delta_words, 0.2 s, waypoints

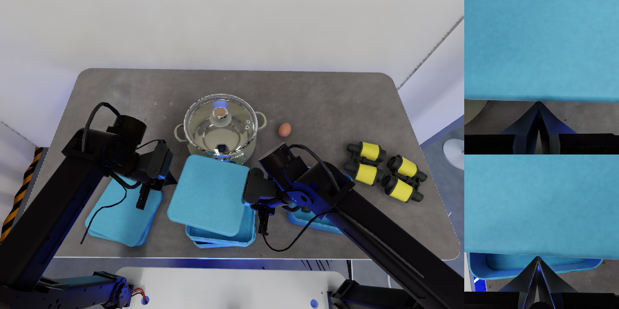R 59 598 174, -46 89 9, 22 2 97, 0. L -145 600 226, 50 87 3, -22 16 -96, 0. Camera 795, 2 89 46, 100 -2 0

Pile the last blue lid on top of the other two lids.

R left 39 up 8 away 7 tipaway 2 tipleft 3 L left 16 up 5 near 11 tipnear 2 cw 2 tipright 4
